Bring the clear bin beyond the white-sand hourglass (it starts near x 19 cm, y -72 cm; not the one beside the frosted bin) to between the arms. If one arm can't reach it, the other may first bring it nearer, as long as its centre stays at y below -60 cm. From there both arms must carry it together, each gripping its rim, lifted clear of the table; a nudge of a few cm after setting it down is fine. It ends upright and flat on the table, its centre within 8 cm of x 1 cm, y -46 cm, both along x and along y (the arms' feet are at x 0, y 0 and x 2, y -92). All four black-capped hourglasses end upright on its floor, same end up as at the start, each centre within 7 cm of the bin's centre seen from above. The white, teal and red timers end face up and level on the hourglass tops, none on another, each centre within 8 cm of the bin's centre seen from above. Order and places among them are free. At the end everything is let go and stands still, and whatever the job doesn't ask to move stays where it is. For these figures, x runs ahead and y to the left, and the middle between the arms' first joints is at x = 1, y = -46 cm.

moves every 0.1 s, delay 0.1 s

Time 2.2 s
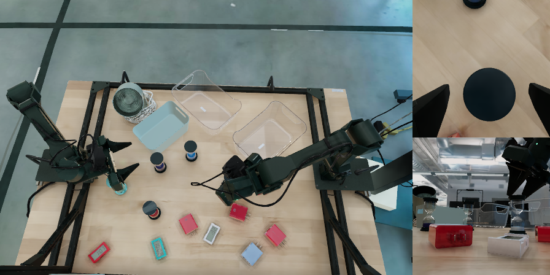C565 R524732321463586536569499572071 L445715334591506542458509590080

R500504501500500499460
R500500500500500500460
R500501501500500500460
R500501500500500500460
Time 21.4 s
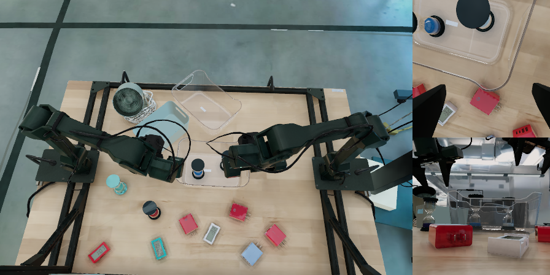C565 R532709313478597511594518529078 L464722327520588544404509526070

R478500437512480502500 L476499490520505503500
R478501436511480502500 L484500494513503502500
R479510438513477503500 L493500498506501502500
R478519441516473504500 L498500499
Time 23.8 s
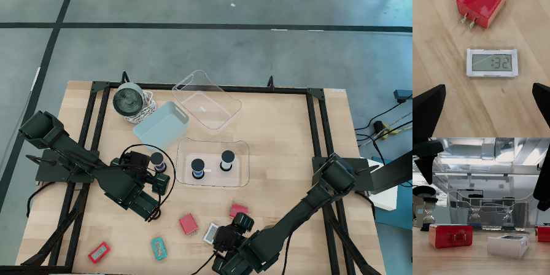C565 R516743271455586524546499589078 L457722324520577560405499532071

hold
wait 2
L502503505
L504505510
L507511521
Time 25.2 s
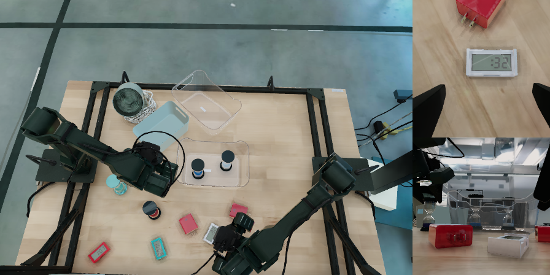C565 R516743271455586524546499589078 L461733337520578560405500532045

L499500500500500500460
L499501500500500500460
L499501500500500500460
L499492501
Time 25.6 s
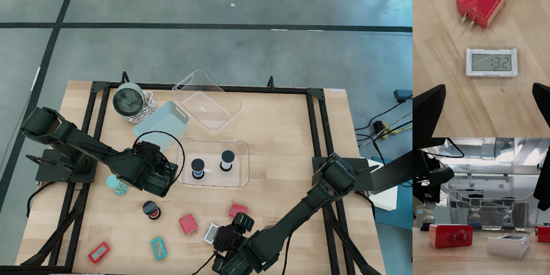C565 R516743271455586524546499589078 L461733337520578560405499532045

L499484501
L506466499500506500490
L511453498500512500490
L517443497500518500490
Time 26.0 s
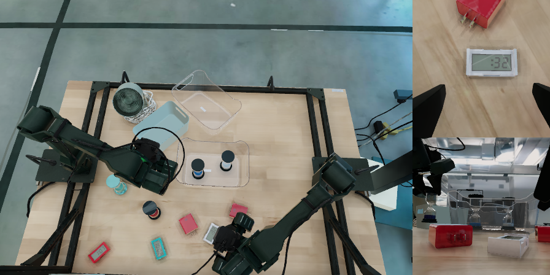C565 R516743271455586524546499589078 L463721336524578558408499540045

L520440496501521500490
L530444494500523500490
L538450493500525500490
L550466490500525499490
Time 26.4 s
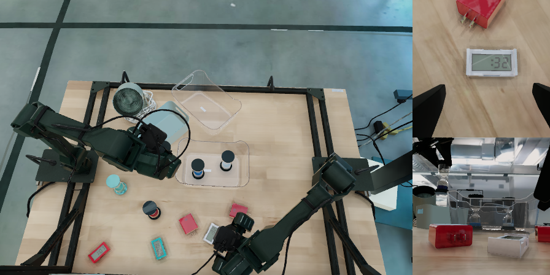C565 R516743271455586524546499589078 L475699334541578548425499566045

L558478489501524499490
L563493488501525500490
L563501488500527500490
L559510488500522499490
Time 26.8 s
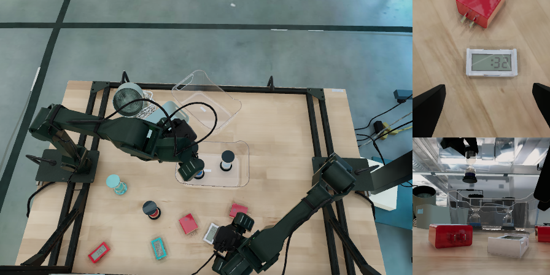C565 R516743271455586524546499589078 L499695330554578530452499588045

L554515489500517499490
L538514492500511500490
L524510496500508500490
L510505499500504500490
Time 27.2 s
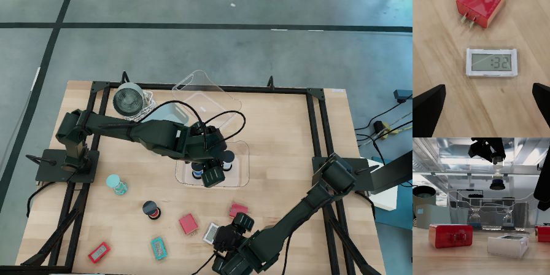C565 R516743271455586524546499589078 L515701327559578520469499595045

L504502499
hold
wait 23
L500507500
L500513500
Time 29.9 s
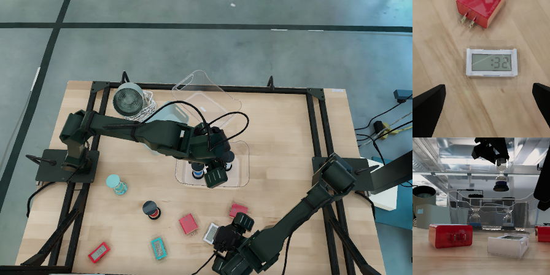C565 R516743271455586524546499589078 L516702327559578519470500595045

L500529500
L501540500
L502548499
L502548499
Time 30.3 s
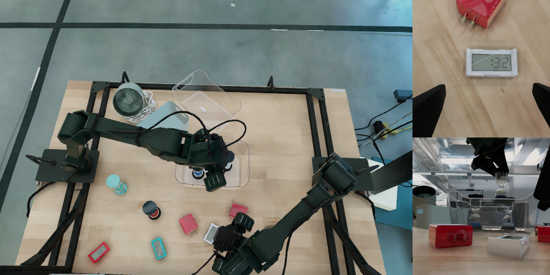C565 R516743271455586524546499589078 L516717327559578519470500595045

L501538499
L500528500
L500517500
L501512500
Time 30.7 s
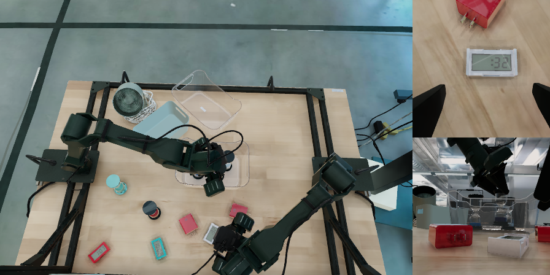C565 R516743271455586524546499589078 L516729326559578519470500596045

L501506500
hold
L500499500500500499514
L500500500500500500513
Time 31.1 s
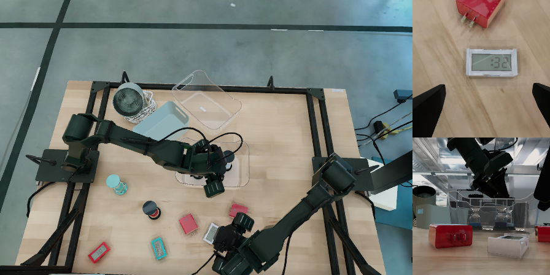C565 R516743271455586524546499589078 L516731326559578519470500596046

L500500500500500500511
L500498501
hold
hold
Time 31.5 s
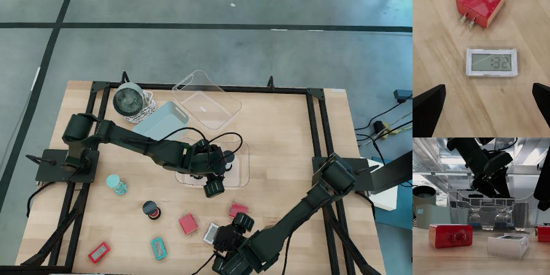C565 R516743271455586524546499589078 L516731326559578518470500596057

hold
L500492500
L500486500
L492482496
L484482492500499501500
L467490481500499502515
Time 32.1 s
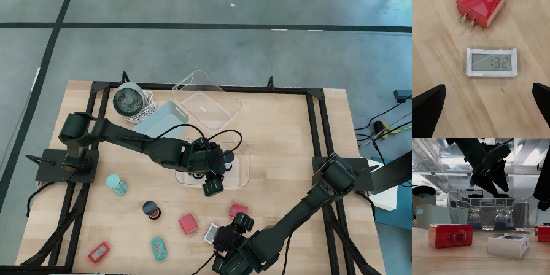C565 R516743271455586524546499589078 L513725325559579518471500596057

L454496473499499503515
L444500469499499504510
L442499468499499504500
L442499468499498503500
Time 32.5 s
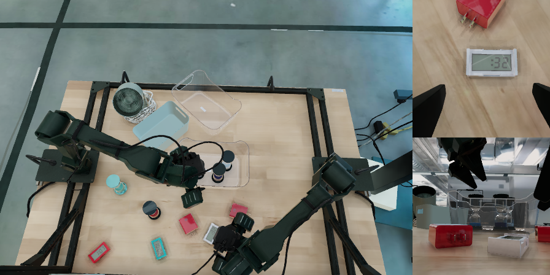C565 R516743271455586524546499589078 L493723313555581519469499595072

L442500467499499503500
L442501468499499503500
L442502468499499504500
L445501470499499503500
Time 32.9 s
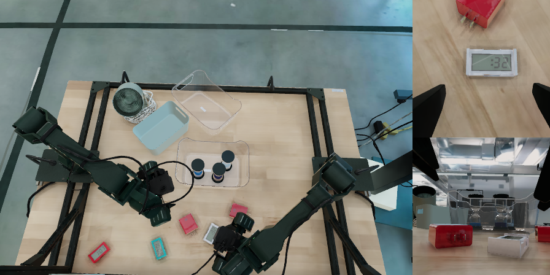C565 R516743271455586524546499589078 L470722300552584518468499595072

L449501472499498503500
L464500480
L478500488
L491499495
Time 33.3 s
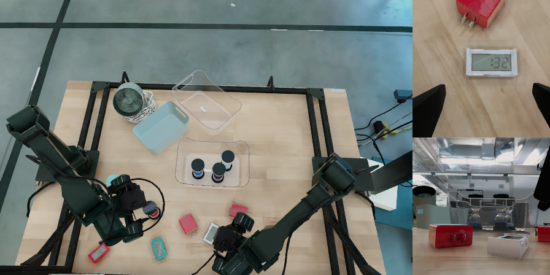C565 R516743271455586524546499589078 L455722291550585519466499594072

L497500498
hold
hold
hold
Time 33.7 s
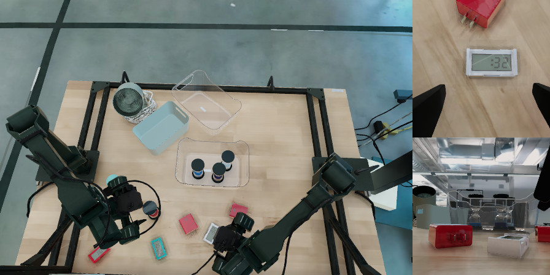C565 R516743271455586524546499589078 L454722291550585519466499594072

hold
L505506502
L509510503
L512519504
L513523504
L510522503
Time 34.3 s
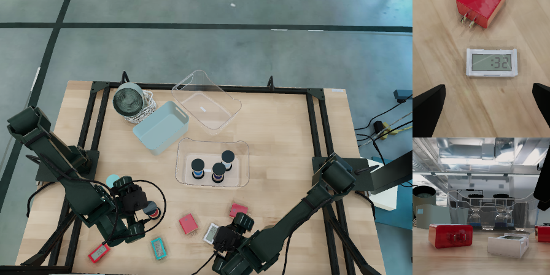C565 R516742271455586524546499589078 L458729293550585519466499594072

L507518503
L503509501500500500460
L501504501500500501460
L500500500500500501460
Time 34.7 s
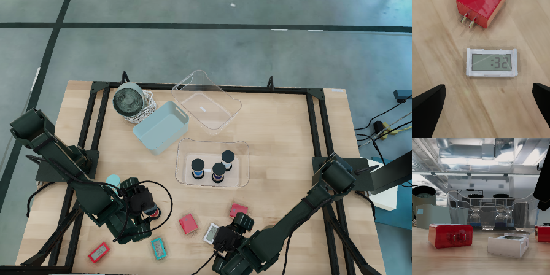C565 R516742271455586524546499589078 L460733293550585519466499594045

L501500500500500500460
L500500499500500500460
L500500500500500500460
L500492500
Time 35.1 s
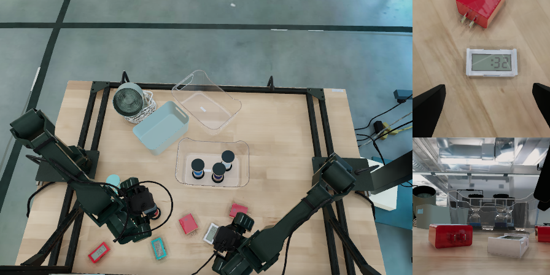C565 R516743271455586524546499589078 L460733293549585519466499594045

L500485500
L506470506
L512458512
L517449519500498500490
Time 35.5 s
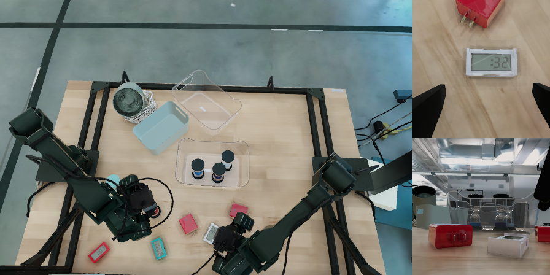C565 R516743271455586524546499589078 L462723296549585519466499594045

L519448523
L524451528500498500490
L527455531500498499490
L533466536500498499490
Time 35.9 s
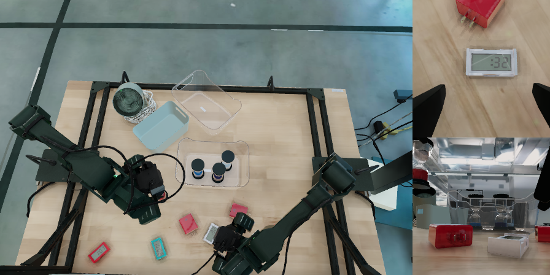C565 R516743271455586524546499589078 L472703306549585520463499593045

L537476540500498500490
L540489543500497500490
L541495544
L542503545500498500490
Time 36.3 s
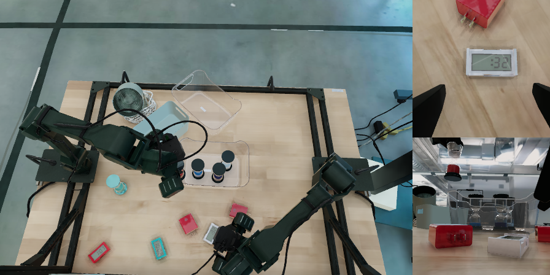C565 R516743271455586524546499589078 L487698323548585522460499591045

L541506545
L538508541500498500490
L536508537
L526504526
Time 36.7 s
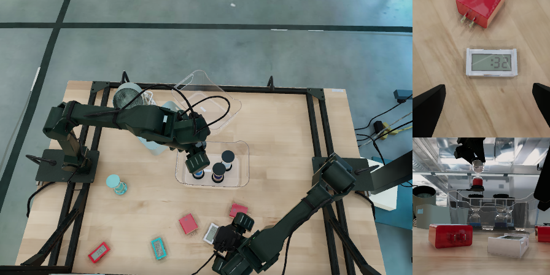C565 R516743271455586524546499589078 L503701339547586523457499590045

L517503517500499499490
L507501507
L503500503
hold
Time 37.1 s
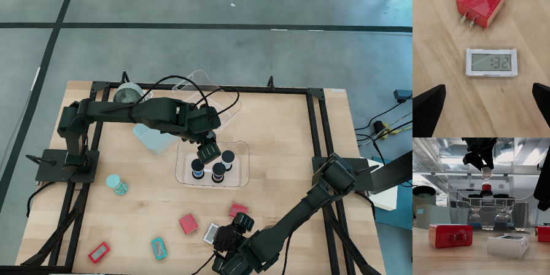C565 R516743271455586524546499589078 L507702344547585523457500590045

hold
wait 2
R496505502 L500506500
R492511504 L500513500
R488520506 L501530500
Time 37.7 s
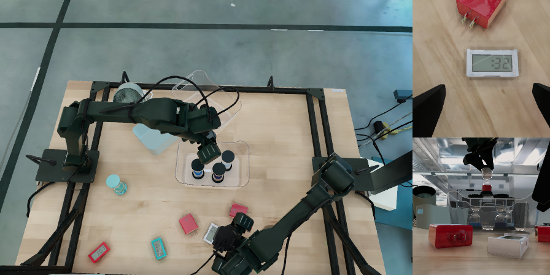C565 R514744271455586524546499589078 L507704344547585523457499590045

R487525507 L502541500
R490520505 L502548499
R495513502 L501548500
R498508500 L501538500
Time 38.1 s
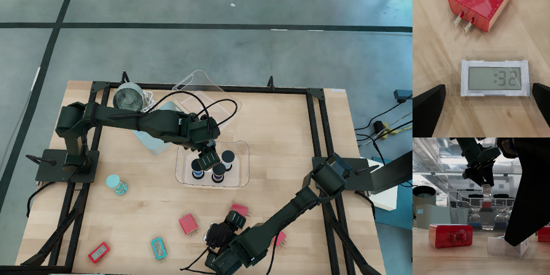C565 R511752274455586524546499589078 L507722344547585523457500590045

R499506500 L501528500
R500503500500500500460 L501517500
R500501501500500500460 L500513500
R500501501500500500460 L500507500
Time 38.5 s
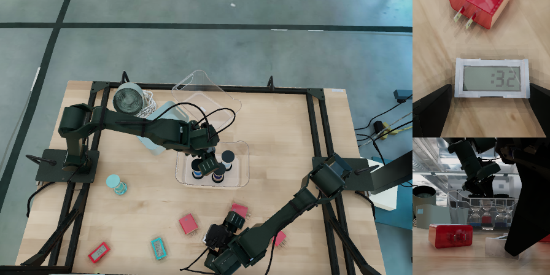C565 R510754273455586524546499589062 L507730344547585523457500590045

R500500500500500500460 L500503500
R500500500500500500460 L500500500500500500514
R500500500500500500460 L500500500501500500513
L500500500501500500511
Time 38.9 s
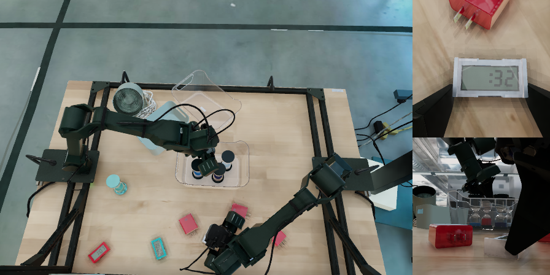C565 R510754274455586524546499589062 L507731344547585523457499590056

hold
hold
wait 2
R500493501
R501485501
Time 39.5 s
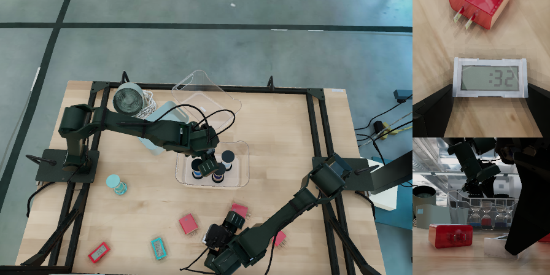C565 R511753274455586524546499589062 L507731344547585523457499590057

R502471514500499501490 L499492501
R504461526500498501490 L500484500
R507459538501496500490 L495478491500505500500
R509458544501496500490 L489479482500510500500
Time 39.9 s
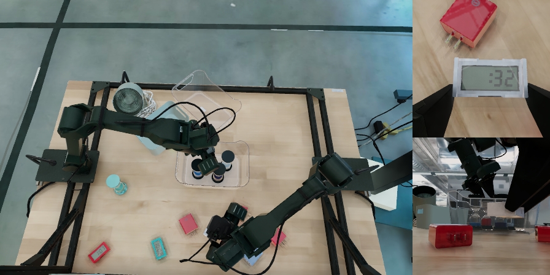C565 R512739282454586523544499590062 L507726343547585523458499591057

R510461548500496500490 L477481463500522500500
R510462549500496500490 L469482449500530500500
R510469553500496500490 L464492440500532500500
R510473556500495500490 L463502439500530501500
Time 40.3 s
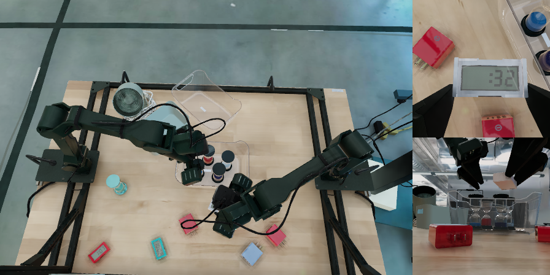C565 R516724302453586520538499592062 L496719325552585504493500600057

R511481559500496500490 L463513442501533501500
R511486560501496500490 L465517445501538500500
R511493558501496500490 L465524444500539500500
R510495554500496500490 L464527442500537500500
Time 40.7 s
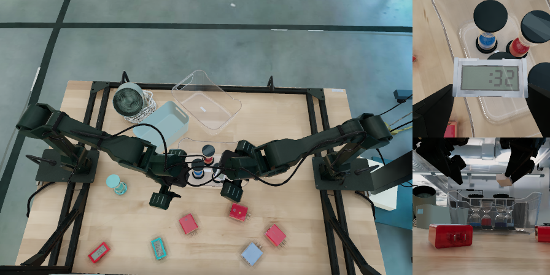C565 R520718326452586517533499594062 L481725303547586479541499591057

R508498539 L463529441500535500500
R505499525500498500490 L463528442500536499500
R502500510 L464528444500534500500
R500500503 L466527448500532500500
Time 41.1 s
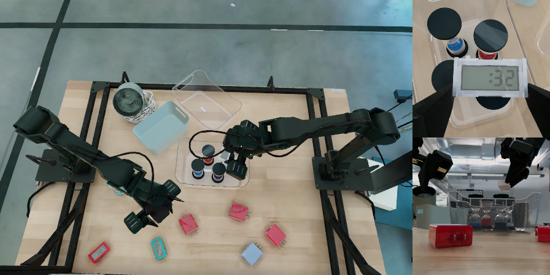C565 R522718337452586515530500595062 L467737280532586459579500561057

L476519462500523499500
L484512475500515500500
L493505490500506500500
L498501496
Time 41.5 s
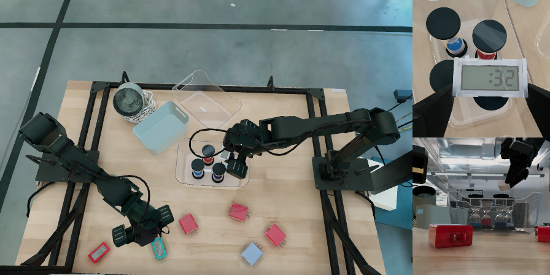C565 R522718337452586515529500596062 L459743269521586453591500541057

hold
hold
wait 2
R500505500 L506504496
R500511501 L511508491
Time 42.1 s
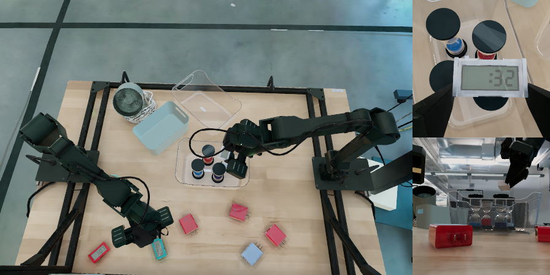C565 R522718337451586515530500596062 L460743269521586453591500541057

R501517500 L517516486
R501519500 L520522483
R500515500 L513520487
R500511500 L506514493
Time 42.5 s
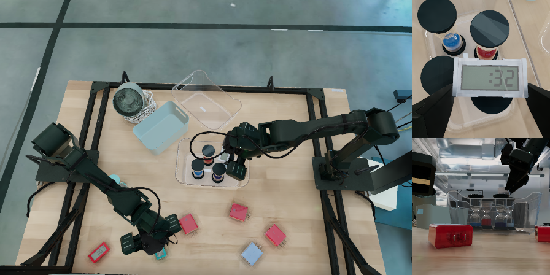C565 R522724337451586515530500595062 L467751263521585453591500541057

R500505500 L501509496
R500503500 L501508498
R500501500500500500514 L501503498500501500460
R500500500500500500513 L500501500500500500460
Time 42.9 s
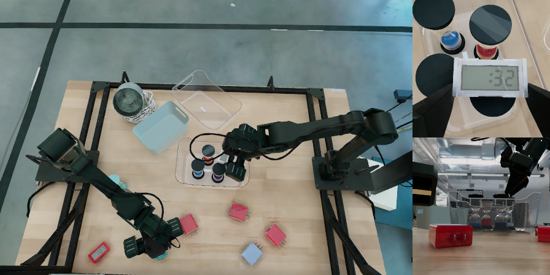C565 R522726337451586515530500595062 L467754262521586453591500541045

R501500500500500500511 L500499499500500500460
R500500500 L499500500500500500468
L501499499500500499468
L500500500500500500468
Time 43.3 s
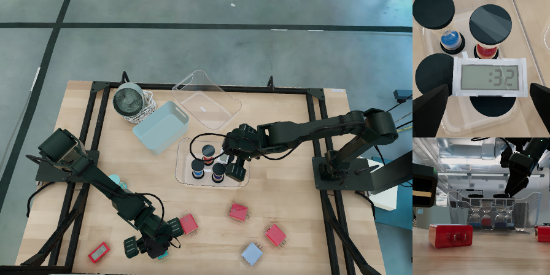C565 R522726337451586515530500595073 L467754262521586453591500541033

hold
R501493500
R501485500
R509479497 L500492500
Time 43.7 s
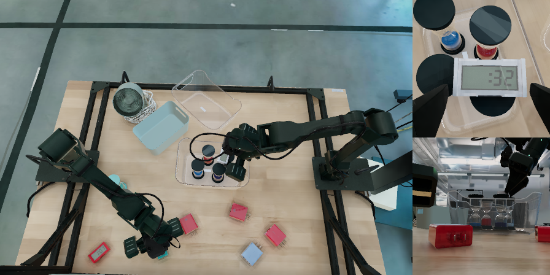C565 R522723337451586515530500595073 L467754262521586453591500541033

R517479494 L500485501
R536481489501500501506 L507473514500498500490
R550483485501500502506 L513466527500496499490
R559485482 L519464539500495499490
